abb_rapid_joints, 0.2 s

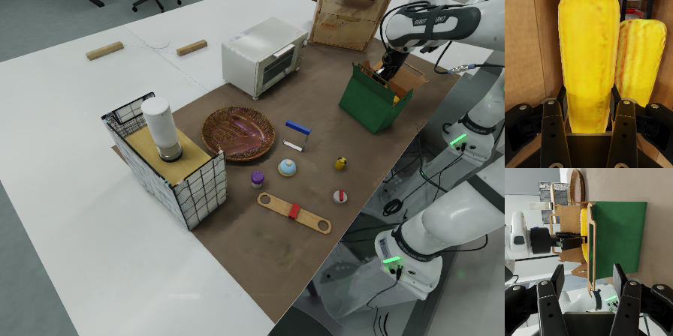R joints 18 -41 -38 -158 52 115 -24, 368 -276 240, 22 91 -34, -8 -33 -94, 56. L joints -24 1 -22 -116 -2 117 -30, 404 1 146, -2 1 -100, -22 -98 0, 44. Camera 241 956 716, 35 -45 -82, -73 -68 6
T_ROB_R: MoveAbsJ [17.7,-41.3,-37.8,-158.0,52.4,114.7,-24.3], vmax, fine, tool0;
T_ROB_R: g_MoveTo 56.4;
T_ROB_L: MoveAbsJ [-23.5,1.1,-21.7,-116.0,-1.5,116.8,-30.0], vmax, fine, tool0;
T_ROB_L: g_MoveTo 43.7;

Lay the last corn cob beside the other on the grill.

T_ROB_R: g_MoveTo 55.9;
T_ROB_L: MoveAbsJ [-23.5,0.5,-21.7,-118.5,-1.4,119.5,-30.0], vmax, fine, tool0;
T_ROB_L: g_MoveTo 3.8;
